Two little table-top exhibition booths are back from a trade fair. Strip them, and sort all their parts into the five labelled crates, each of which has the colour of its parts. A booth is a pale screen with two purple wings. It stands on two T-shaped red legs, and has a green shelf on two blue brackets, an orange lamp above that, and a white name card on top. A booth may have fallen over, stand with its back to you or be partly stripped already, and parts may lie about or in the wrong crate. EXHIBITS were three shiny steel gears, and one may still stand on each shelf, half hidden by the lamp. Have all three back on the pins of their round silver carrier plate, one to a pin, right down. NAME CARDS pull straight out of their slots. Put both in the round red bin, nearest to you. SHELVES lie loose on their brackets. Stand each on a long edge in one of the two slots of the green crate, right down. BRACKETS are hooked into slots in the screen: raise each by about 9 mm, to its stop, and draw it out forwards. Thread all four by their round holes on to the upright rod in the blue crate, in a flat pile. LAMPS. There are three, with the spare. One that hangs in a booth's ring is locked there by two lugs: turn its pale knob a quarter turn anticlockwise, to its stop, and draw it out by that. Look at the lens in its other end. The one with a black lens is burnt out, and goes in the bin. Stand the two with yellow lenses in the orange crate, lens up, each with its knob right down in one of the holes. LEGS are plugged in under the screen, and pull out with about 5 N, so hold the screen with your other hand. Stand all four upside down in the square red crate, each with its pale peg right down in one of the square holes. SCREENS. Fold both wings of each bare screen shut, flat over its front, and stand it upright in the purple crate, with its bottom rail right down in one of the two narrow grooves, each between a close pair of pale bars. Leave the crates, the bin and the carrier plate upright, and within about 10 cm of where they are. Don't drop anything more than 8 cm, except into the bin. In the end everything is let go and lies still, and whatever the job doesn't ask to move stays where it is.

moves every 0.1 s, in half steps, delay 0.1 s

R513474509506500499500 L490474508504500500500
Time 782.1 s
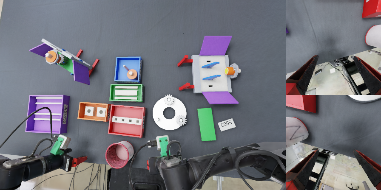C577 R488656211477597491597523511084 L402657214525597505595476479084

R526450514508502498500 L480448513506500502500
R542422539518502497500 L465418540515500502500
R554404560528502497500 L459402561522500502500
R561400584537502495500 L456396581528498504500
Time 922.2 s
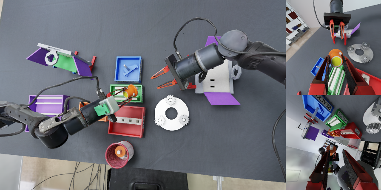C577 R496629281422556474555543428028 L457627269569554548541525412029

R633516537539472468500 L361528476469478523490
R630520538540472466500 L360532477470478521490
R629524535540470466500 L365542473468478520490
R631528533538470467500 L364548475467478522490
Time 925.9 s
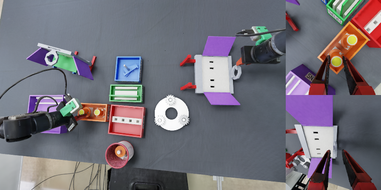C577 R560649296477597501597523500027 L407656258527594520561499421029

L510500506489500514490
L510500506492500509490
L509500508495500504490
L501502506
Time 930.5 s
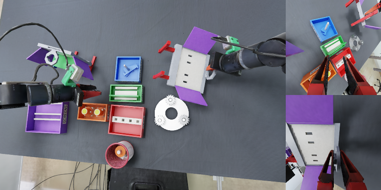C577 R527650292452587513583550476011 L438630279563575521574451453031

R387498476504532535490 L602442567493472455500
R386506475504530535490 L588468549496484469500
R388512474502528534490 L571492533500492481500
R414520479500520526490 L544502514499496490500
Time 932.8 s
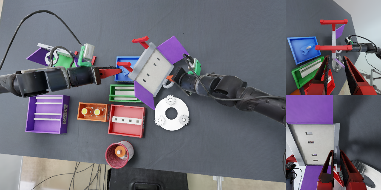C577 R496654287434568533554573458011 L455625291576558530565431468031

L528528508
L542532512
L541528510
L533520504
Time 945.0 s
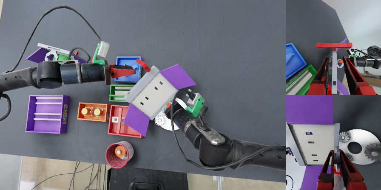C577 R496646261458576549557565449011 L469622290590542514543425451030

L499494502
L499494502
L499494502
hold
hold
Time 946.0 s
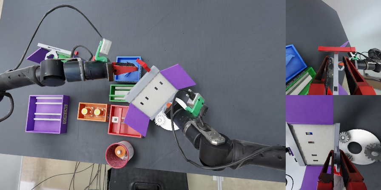C577 R496646261458576549557565449011 L474625293589542516544424453030

L553522496
L528512497
L511506498
L504504498500500500469
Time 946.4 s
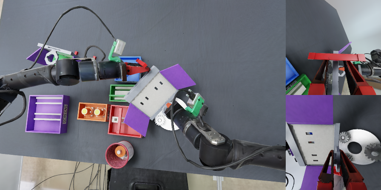C577 R496646261458576549557565449011 L479627293589542515544423453030

L503504499500500500469
L502504497500502500484
L502504497500500500488
L501502498498500499488
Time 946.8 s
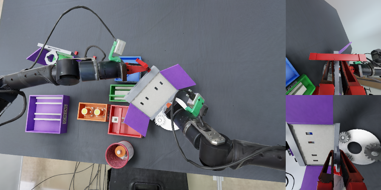C577 R496646261458576549557564449011 L479628293589542515544423453012

L502502497500502500488
hold
hold
hold
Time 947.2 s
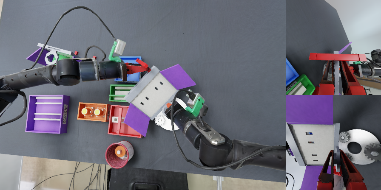C577 R496646261458576549557564449011 L479628293590542515544423453012

hold
L494494506
L485488512
L483484515502498501490
L481486514505496503490
L479484518508496503490
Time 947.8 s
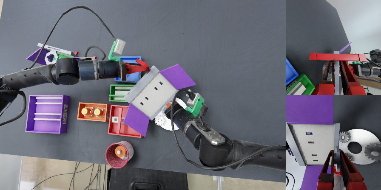C577 R496645261457576549557565449011 L479627293590542514544423454012

L478484519508496503490
R503504499 L480486520508494503490
R503504499 L479486522510494504490
R504504498 L479486525506496502490
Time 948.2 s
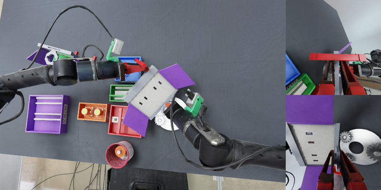C577 R495645261456575549557566450011 L478626293589543516545425452012

R504504498 L478484527
R506504499 L482486524
R504504500 L482486524
R503504499 L482488524
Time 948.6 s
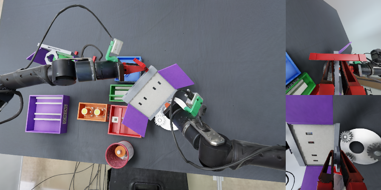C577 R495644261456575549557566451011 L477626293589543516545424452013

R504502500 L482488524
R503502499 L483488523
R503502499 L482488524
R503504499 L484490521
R503504499 L486492517
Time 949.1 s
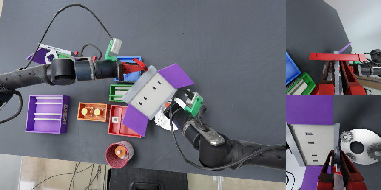C577 R495645261458576549557565449011 L476624295589542517545425452013

L493500507
R488492500503496502490 L511504486
R490492501 L515506484
R493494503 L513504487
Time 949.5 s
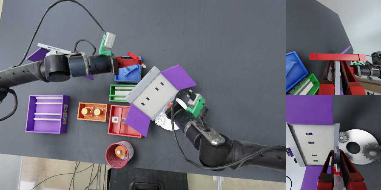C577 R497646261459577549557564448011 L474623298588543520547426452013

R494496501 L507502493
R496496502 L503502495
R496496502
hold
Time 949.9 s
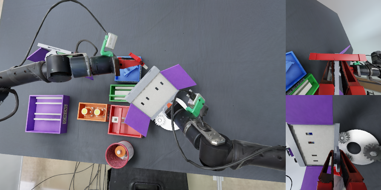C577 R496646261458576549557564449011 L474624297588543519546426452013

hold
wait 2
L487490501504504500490
L472482503511508502490
L452488490525518509490
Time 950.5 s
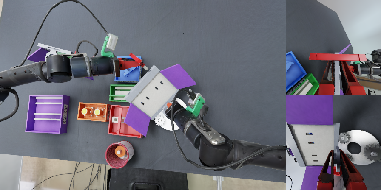C577 R496646261458576549557564449011 L474623295589543517545428447013

L435494480541528514490
L425502464546534513490
L418508457548536514490
L414520445551536516490
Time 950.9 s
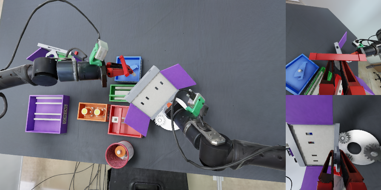C577 R496646261458576549557564449011 L462623288588546510532457415012

L412526437556538517490
L416542420551538516490
L419552411547534516490
L433562400537526512490
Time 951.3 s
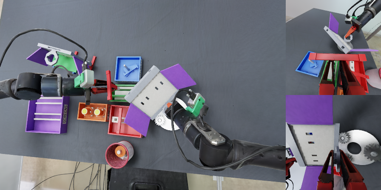C577 R496646261458576549557564449011 L446631270584554505505501400012

L444568398530520509490
L458570407519514507490
L467564417511510505490
L479552439505506503490
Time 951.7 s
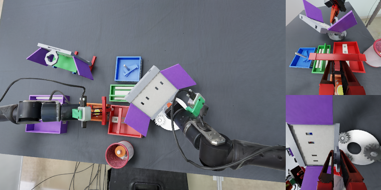C577 R496646261458576549557564449011 L440643255582557505495516401012

L486544455502502501490
L493536477
L498532489
L498524499
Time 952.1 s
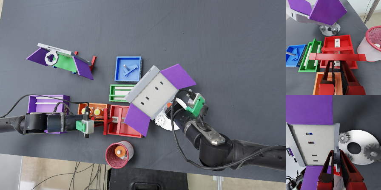C577 R496646261458576549557564449011 L438650248582557504493517402012

L499520502
L503512499
L503508499
hold
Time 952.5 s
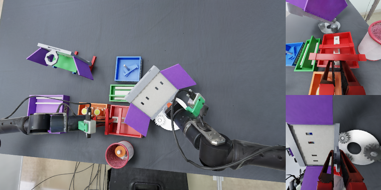C577 R496646261458576549557564449011 L438653248582558504493516402012

hold
hold
hold
hold
hold
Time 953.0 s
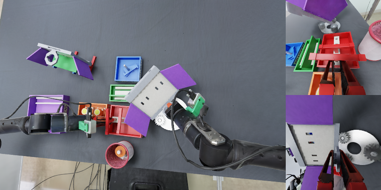C577 R496646261458576549557564449011 L438654248582557504493517402012

L500504500
L501508498498500499490
L501512498498500496490
L501510498
L499508497
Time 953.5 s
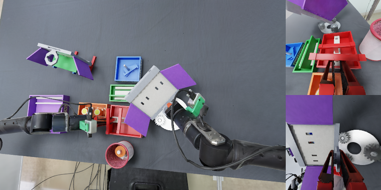C577 R496646261458576549557564449011 L438655249583556504493517402012

hold
L495502497
L492502495
L487502494
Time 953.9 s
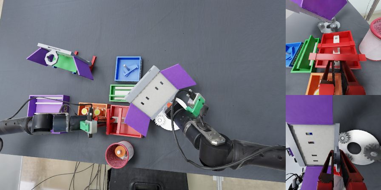C577 R496646261458576549557564449011 L439656248583555504493517402012

L490502496
L488502497
L489502495
L491506499496498507490
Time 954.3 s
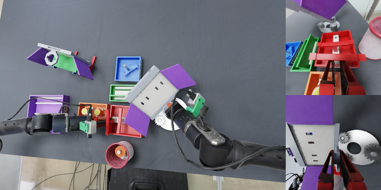C577 R496646261458576549557564449011 L438656248583555504493517402012

L496508502494498510490
L497508505494500510490
L500508504491500513490
L501508506486500517490
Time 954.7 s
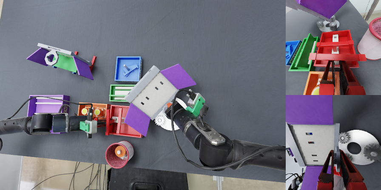C577 R496646261458576549557564449011 L438656248581559502493512401012

L501510506489502517490
L501510506488500516490
L501510506486500517490
L501508503489500514490
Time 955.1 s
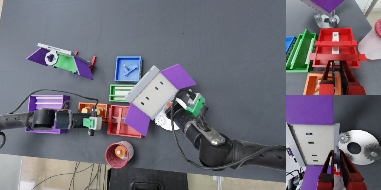C577 R496646261458576549557564449011 L439658249573568495492502400012

L499508502495500508490
L497510501
L497514498
L497514498
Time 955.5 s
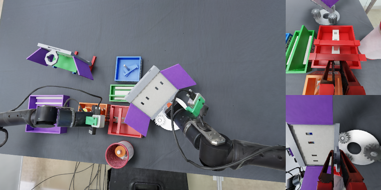C577 R496646261458576549557564449011 L439659249572569495492500400012

L496510500
L496506500
L496504500
L496504500
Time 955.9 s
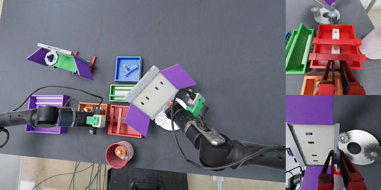C577 R496646261458576549557564449011 L439660249572569494492500400012

L496504500
L497502501
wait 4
R495494508485508505490 L498502499499500502514
R488486516471514508490 L497502501499500502507
R476470534459522512490 L487490501
R472462544448528514490 L480474502
R465454551443530516490 L471466505
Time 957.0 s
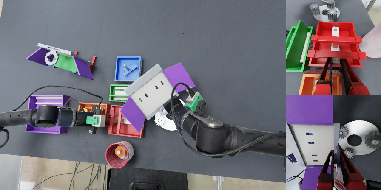C577 R493643262458586528543546422011 L437660248570571493492498400019

R460450555440532516490 L467462510
R457450556437534517490 L480454516508504503500
R458452554437534517490 L490446520513506506500
R459454552434534517490 L513436527522514510510
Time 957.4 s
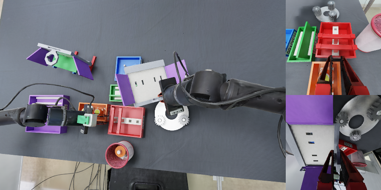C577 R486635269450587496517505402011 L432653250568573494490501401019

R459458550433534516490 L527432532527518513510
R458462547431536515490 L544420542539528517506
R459466542428536516490 L553410550547534523500
R461470539430534517490 L562402563554538527500
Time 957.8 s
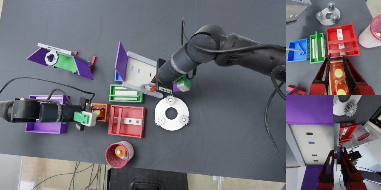C577 R479626277436571470494456410011 L436641258556583503473521406029

R462474537433532516490 L566400568559542530500
R470482528448524512490 L570400568561544531500
R475490520461518509490 L570402566559544530500
R487496509478510505490 L568406565557542529500
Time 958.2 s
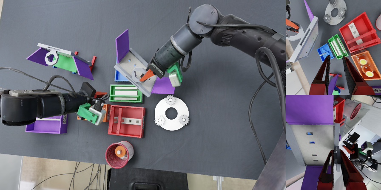C577 R473621284423550460485425436011 L447621274537589527438545436029

R496502502492504502490 L566412564556540531500
L558454551540528523500
L548492536523518512500
L527510513507508504500
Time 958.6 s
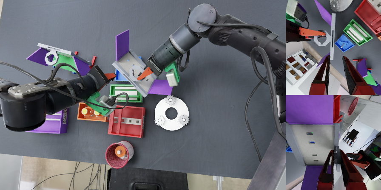C577 R473621284423549459485424437011 L456613284530585543422548460029

L512508500
L507500497
L505498496
L505498496
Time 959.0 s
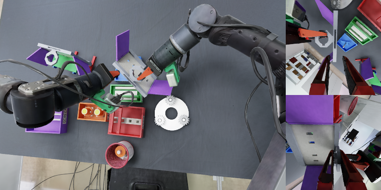C577 R473621284423549459485423438011 L457614284530585543422548460029

L505498496
L504498498
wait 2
L511520512498500499500
L523542524496498500500
L524550522494498498500
L519546515
L509526508
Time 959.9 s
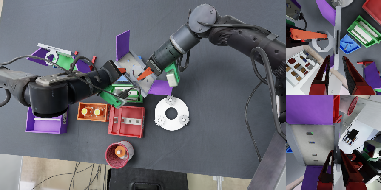C577 R473621284423549459485423438011 L460622289530586542422547458029

L503512502
L502502501500500500471
L502500501500500500471
L502500501500500500485
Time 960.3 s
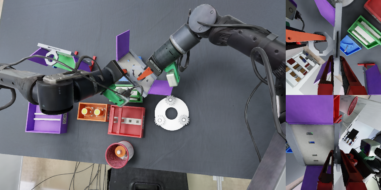C577 R473621284423549459484423438011 L461623289529586541422547458012

L502500501500500500489
L502500501500500500489
L502500501500500500489
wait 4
R497500501500500500516
R497500501500500500516
R498500499500500500512
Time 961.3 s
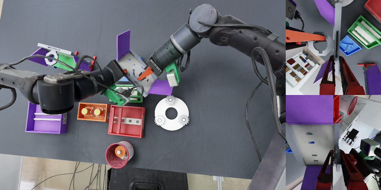C577 R473621284423548459484423438024 L461623289529586541422547458012

hold
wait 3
R519486512
R538474522502500501500
R556466528
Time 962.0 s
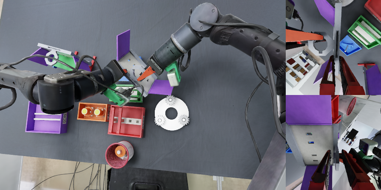C577 R475619285423548458485423438025 L461623289529586541422547458012

R562464525
R574466518
R581468511
R578472507
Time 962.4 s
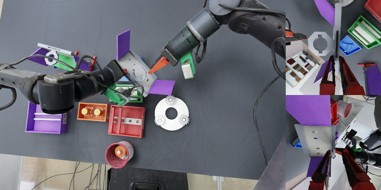C577 R487613287423548457486423438025 L461623289529586541422547458012

R575476505
R547486504
R521494504
R506498502
